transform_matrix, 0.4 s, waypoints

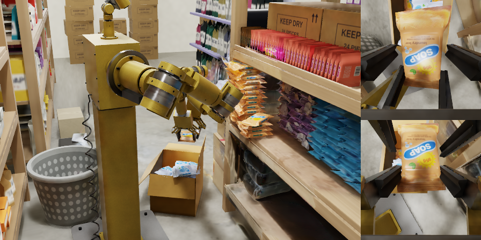R 342 111 -93, 32 47 -82, 84 -54 1, 68. L 364 151 -96, -10 23 -97, 84 -50 -20, 86. Camera -385 -1592 687, 35 87 -34, 93 -38 0
right matrix: 0.440 0.840 0.317 0.342 0.694 -0.542 0.474 0.111 0.571 0.012 -0.821 -0.093; gripper: 0.068
left matrix: 0.534 0.840 -0.096 0.364 0.833 -0.504 0.230 0.151 0.145 -0.203 -0.968 -0.096; gripper: 0.086

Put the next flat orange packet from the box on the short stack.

right gripper: 0.027
left matrix: 0.639 0.767 -0.055 0.370 0.755 -0.613 0.232 0.174 0.144 -0.190 -0.971 -0.021; gripper: 0.046
